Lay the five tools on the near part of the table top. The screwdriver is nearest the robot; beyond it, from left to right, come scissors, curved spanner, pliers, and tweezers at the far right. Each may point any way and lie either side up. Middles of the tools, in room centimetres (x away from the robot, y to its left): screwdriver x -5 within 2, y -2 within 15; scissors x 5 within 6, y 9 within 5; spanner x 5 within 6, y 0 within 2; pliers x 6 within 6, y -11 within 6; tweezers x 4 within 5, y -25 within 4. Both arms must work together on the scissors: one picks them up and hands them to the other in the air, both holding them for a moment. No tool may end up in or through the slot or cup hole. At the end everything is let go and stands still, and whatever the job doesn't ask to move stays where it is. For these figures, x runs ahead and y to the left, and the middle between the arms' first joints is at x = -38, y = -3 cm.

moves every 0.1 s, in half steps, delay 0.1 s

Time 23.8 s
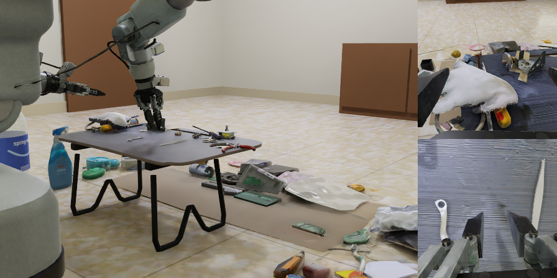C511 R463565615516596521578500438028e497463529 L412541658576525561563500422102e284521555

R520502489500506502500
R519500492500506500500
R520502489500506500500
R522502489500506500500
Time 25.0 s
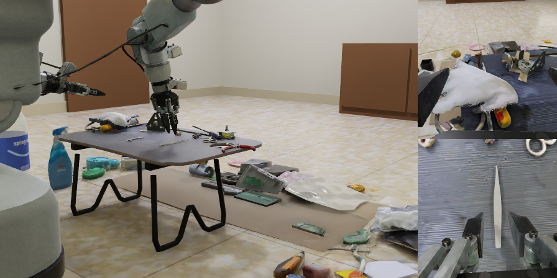C511 R474566609518597518571500430028e499466519 L412541658576525561563500422102e284521555

hold
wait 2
R505522503500502500500
R511546504500506500500
R506538501
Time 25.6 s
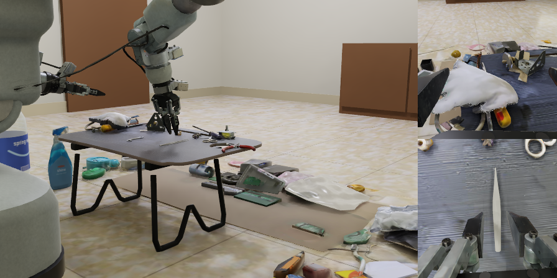C511 R475569610519597518570500429028e499467519 L412541658576525561563500422102e284521555

R500524498
R498514502
R498512502
R498508500
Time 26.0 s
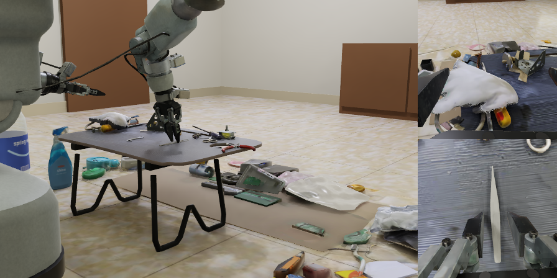C511 R476573609519597518569500427028e499469520 L412541658576525561563500422102e284521555

R496504501500500500472
R496504501500500500472
R498504500500498500482
R498504500500498500490
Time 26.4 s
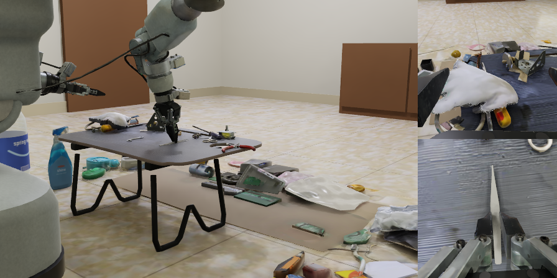C511 R476574610519597518569500427010e499469520 L412541658576525561563500422102e284521555

R498504498500500500490
R498504498500500500490
R498462498
R498422498
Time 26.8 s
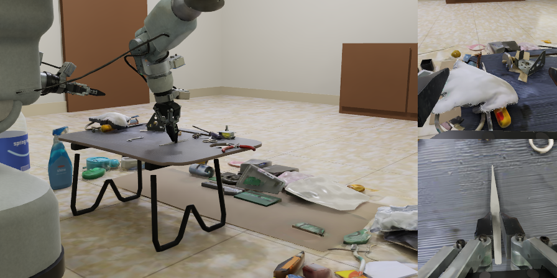C511 R476573609519597517569500427010e499469520 L412541658576525561563500422102e284521555

R502432508e505482485
R505466513e502500489
R500494502
R500496500
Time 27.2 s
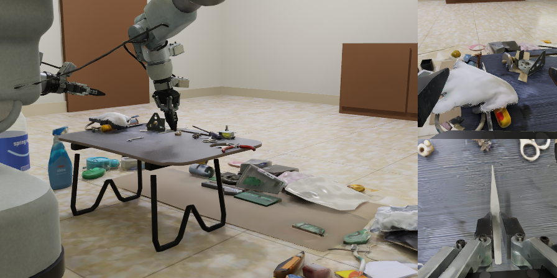C511 R476565610519597518569500428010e499467518 L412541658576525561563500422102e284521555

R502494502
R502494502
R500496502
hold
hold
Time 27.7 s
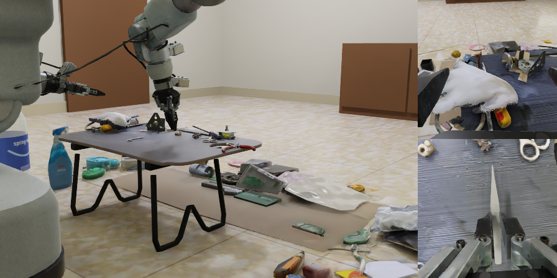C511 R476565610519597518569500428010e500466516 L412541658576525561563500422102e284521555

hold
R512500473500488500490
R525500445500474500490
R526504441498476500490
R520502442498476500490
R521502438500472500490
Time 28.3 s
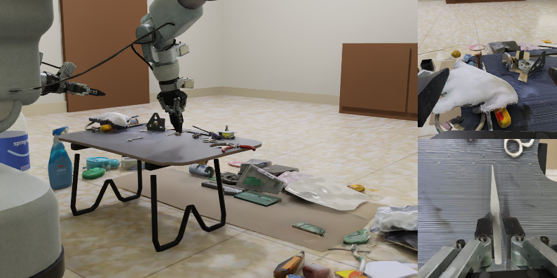C511 R480565601516597520579500439010e501464505 L412541658576525561563500422102e284521555

R524504441500476500490
R520506442500476502490
R518504445500474502490
R520504444498480500490e490472445
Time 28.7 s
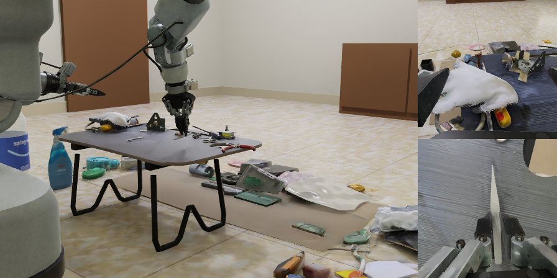C511 R485565589511596524590500456010e500462490 L412541658576525561563500422102e284521555

R509502467498488500490e497468476
R508512482500492500490
R505524487500494500490
R505528485e501484506
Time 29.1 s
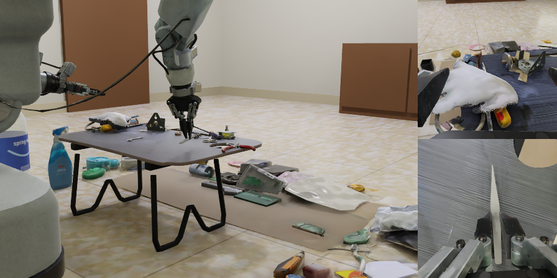C511 R487567584509596525593500464010e499458484 L412541658576525561563500422102e284521555

R503524485498498500490e503476514
R508516492498496498490
R507514494
R505514495500496500490
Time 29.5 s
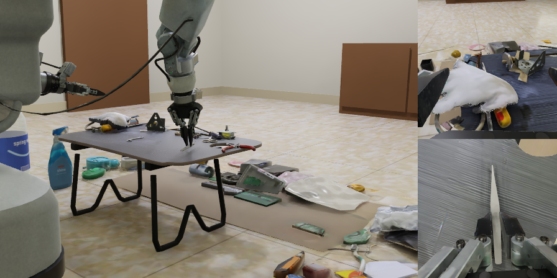C511 R488571581509597524594500466010e499455485 L412541658576525561563500422102e284521555

R503516493e503476514
R502516489e504470520
R505506495498498498516
R504502499500500500516
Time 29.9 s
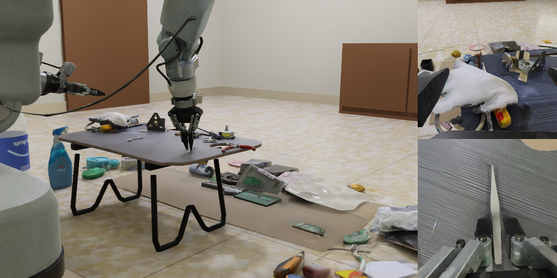C511 R488573580508597525595500468010e499452487 L412541658576525561563500422102e284521555

R502500502500500500514
R504500501500500500505e501484512
Re501484512
R504500499
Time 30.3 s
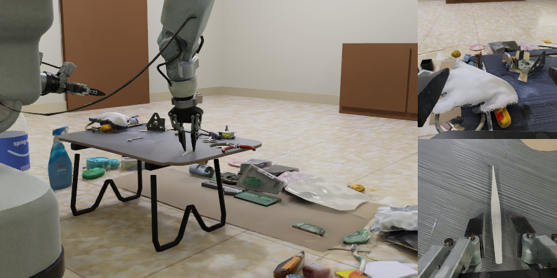C511 R488573580508597525595500468025e499451488 L412541658576525561563500422102e284521555

hold
hold
hold
R502468502
R505434503500498500500
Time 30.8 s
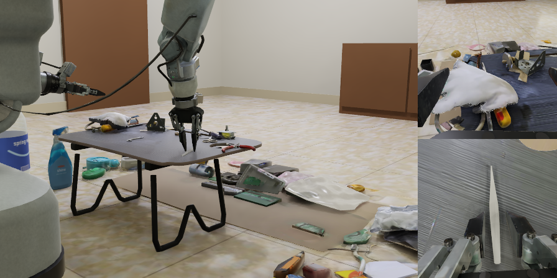C511 R488573580508597524595500468025e499449488 L412541658576525561563500422102e284521555

R533438519502484500500
R556464529502474500500e497458513
R553486517502486498500e499456525
R556496514499484496512
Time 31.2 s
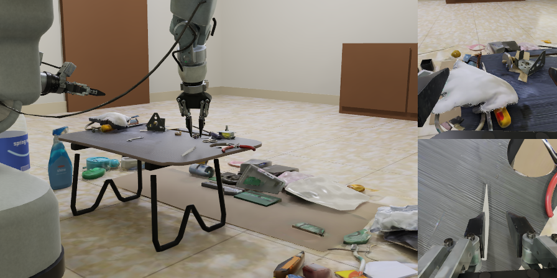C511 R494564583504597526598502479025e499444487 L412541658576525561563500422102e284521555

R560506520498474498512
R557504518500482498509
R552504515500484498500e500468545
R549508516500478500500e498462556
